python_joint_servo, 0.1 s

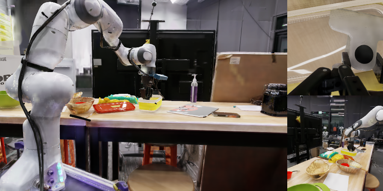R joints 3 16 -16 -107 4 118 -104, 588 -124 33, -7 0 -100, -100 1 7, 33. Camera -390 -577 229, 89 43 -14, 44 -90 2
arm.servo_j([0.051, 0.275, -0.275, -1.867, 0.075, 2.064, -1.820])
arm.gripper.move(0.033)

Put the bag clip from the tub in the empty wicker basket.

arm.servo_j([0.053, 0.255, -0.277, -1.838, 0.067, 2.015, -1.814])
arm.gripper.move(0.000)
